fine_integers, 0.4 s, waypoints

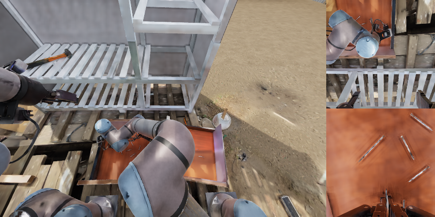R 399 322 49, 7 6 -100, -97 25 -6, 5. L 378 367 553, 47 0 -88, 0 100 0, 87. Camera 86 3 897, 59 -2 -81, -2 -100 1
39947,32162,4875,-18640,24106,18,477,37788,36694,55338,48,26500,40,8738

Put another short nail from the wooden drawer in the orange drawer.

39911,32178,4827,-18649,24112,3,0,37791,36698,55339,47,26499,42,8747
